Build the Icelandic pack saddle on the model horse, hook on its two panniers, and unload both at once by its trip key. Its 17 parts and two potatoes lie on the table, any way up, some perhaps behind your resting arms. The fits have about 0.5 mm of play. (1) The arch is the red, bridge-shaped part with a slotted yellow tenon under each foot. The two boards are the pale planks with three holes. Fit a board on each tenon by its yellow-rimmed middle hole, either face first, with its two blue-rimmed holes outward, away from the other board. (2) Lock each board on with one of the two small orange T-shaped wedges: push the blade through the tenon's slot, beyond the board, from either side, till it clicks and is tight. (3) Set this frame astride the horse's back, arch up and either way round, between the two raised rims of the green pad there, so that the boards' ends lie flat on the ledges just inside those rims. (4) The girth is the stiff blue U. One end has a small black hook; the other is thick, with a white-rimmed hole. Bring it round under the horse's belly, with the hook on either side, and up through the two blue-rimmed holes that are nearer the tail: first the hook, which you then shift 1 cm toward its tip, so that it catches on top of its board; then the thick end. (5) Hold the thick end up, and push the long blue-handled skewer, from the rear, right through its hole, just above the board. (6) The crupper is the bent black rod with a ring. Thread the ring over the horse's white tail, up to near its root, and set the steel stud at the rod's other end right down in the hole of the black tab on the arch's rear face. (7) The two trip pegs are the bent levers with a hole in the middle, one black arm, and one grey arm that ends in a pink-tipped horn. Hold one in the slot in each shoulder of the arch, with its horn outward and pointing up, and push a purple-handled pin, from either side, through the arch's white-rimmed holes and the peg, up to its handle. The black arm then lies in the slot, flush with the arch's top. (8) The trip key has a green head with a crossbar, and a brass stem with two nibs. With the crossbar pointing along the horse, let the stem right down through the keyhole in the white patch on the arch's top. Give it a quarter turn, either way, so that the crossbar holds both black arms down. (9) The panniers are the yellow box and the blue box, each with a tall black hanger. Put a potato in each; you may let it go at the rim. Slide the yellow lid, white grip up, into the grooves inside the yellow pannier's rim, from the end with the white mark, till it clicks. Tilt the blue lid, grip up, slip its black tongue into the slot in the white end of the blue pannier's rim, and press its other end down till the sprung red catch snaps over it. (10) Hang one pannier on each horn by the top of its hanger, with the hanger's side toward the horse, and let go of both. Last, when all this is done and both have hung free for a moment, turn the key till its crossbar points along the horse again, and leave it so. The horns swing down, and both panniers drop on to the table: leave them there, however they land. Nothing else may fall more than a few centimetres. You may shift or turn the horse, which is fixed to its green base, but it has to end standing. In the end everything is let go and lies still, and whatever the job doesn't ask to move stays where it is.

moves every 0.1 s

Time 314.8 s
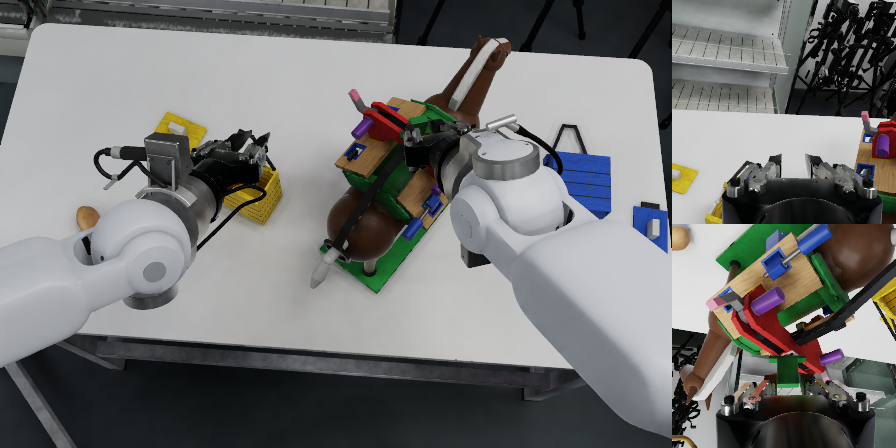C569 R524695359485570569402499479024e575600238 L472704359531558575595479477025e374639259

R500501498500518499490
R500501498500517499490e480495507
R500501499499517499490e481497510
R500501500499518499490
R500501500500518499490
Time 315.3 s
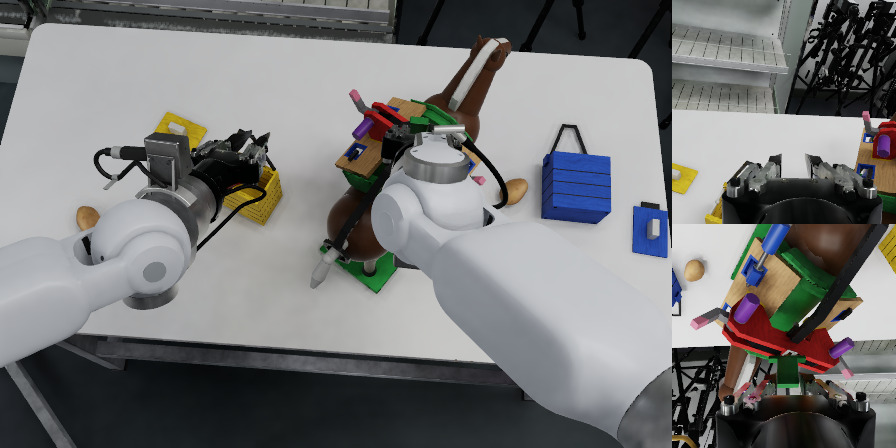C569 R525695359509570570401500513024e563597243 L472704359531558575595479477025e374639259

R500501500500517500490e483503516
R500501500500517500490e488507519
R500501500499518500490
R499501500499518500490
R500501500500518500490e485512522
